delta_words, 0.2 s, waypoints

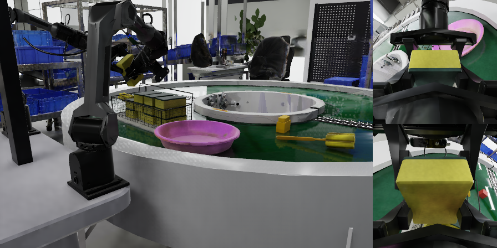R -196 116 1195, -50 48 72, 51 -51 69, 55. L -221 85 1191, 85 39 -35, -52 50 -69, 55. Camera 327, 0 25 97, 100 0 0

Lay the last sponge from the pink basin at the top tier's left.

R right 1 down 1 tipaway 0 close 14 L left 1 up 1 tipaway 1 close 19
